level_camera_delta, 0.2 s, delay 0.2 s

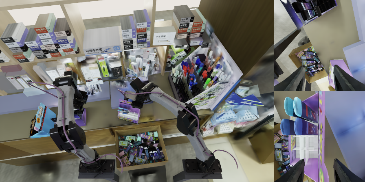R -40 874 491, -38 92 13, 26 -3 96, 39. L -339 767 425, -2 100 6, 26 -5 97, 39. Camera 1016, -2 83 56, 100 3 0

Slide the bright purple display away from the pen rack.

R502460499505500506501 L551505513501500498501
